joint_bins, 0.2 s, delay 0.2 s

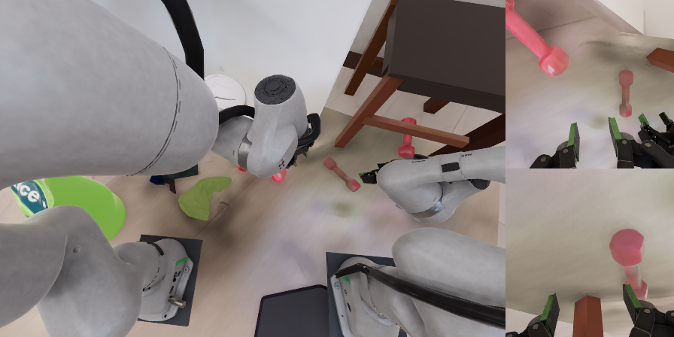R joints -67 33 37 -164 -5 202 119, 380 -388 81, 36 18 -92, -51 86 -3, 80. L joints -43 5 -7 -145 -23 164 -71, 343 -96 228, 9 -28 -95, 69 -68 26, 41. Camera 63 7 824, 36 6 -93, 9 -100 -3

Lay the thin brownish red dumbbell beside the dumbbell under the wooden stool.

121 123 135 124 122 122 128 255 133 112 133 123 132 113 132 154
